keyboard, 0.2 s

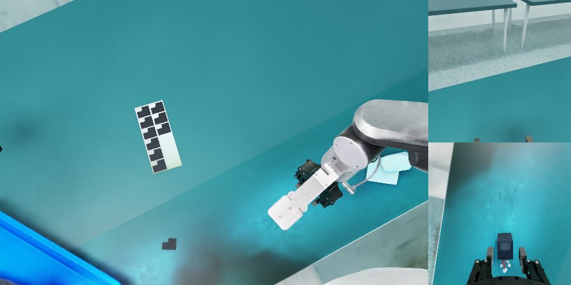R 182 916 166, -15 98 -13, -66 0 75, 38. L -425 820 229, -13 57 81, 98 -2 17, 69. Camera 976, 0 96 28, 100 0 0

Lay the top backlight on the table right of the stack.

R> d1 f6 s1 q1
